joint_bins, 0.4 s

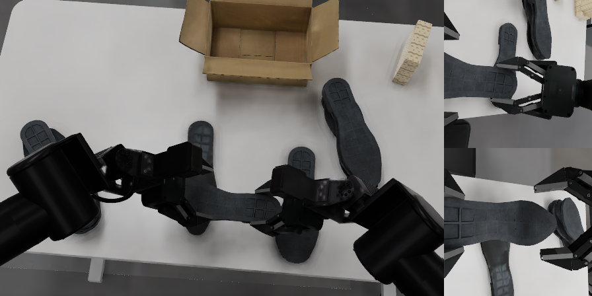R joints -32 -38 50 -106 -12 35 53, 407 -25 120, 0 70 -72, 100 -1 0, 54. L joints -34 51 -47 -118 25 44 -43, 406 74 164, 10 -70 -71, -99 -15 0, 80. Camera 142 6 1094, 36 5 -93, 15 -99 0

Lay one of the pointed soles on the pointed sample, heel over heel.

128 128 128 128 128 128 128 63 118 122 118 138 119 116 111 192
